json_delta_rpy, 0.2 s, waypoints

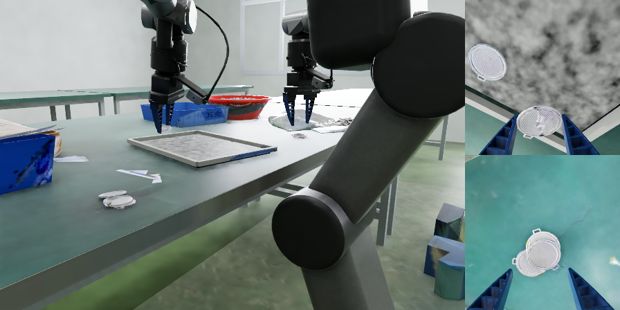R 232 -305 53, -1 -4 -100, 34 94 -4, 55. L 476 15 52, 21 -9 -97, -31 94 -16, 41. Camera -237 657 191, 58 -78 -23, -80 -60 0

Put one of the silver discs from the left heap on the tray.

{"right": {"position": {"x": -0.5, "y": -0.1, "z": -0.7}, "rotation": {"roll": 0.0, "pitch": 0.0, "yaw": -0.1}, "grip": 0.55}, "left": {"position": {"x": -0.3, "y": -1.0, "z": 0.1}, "rotation": {"roll": 0.0, "pitch": -0.1, "yaw": -0.1}, "grip": 0.35}}
